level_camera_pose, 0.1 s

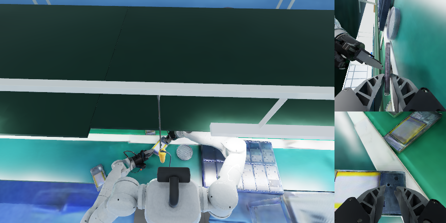R -6 1190 571, -57 82 12, 53 25 81, 21. L -98 1184 475, 79 24 56, -14 97 -22, 8. Camera 1244, 0 82 57, 100 0 0
R498798393443582512553525581021 L475796369579524556486597478008

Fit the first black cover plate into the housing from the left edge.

R502797394444581515554523581020 L475796369579524556486597478000
